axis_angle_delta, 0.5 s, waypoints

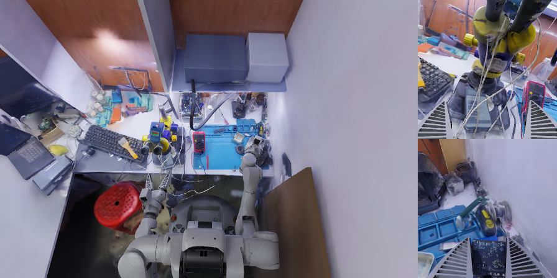R 617 -321 74, 71 -34 -62, -40 -92 5, 54. L 342 258 177, 93 0 -37, 13 -94 32, 119. Camera 58 -6 1338, 40 0 -92, 4 -100 1

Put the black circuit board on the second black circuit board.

right position: 0.1 -2.9 -1.4; rotation: -0.31 -0.01 0.95 1.3; gripper: 1.3
left gripper: 11.9
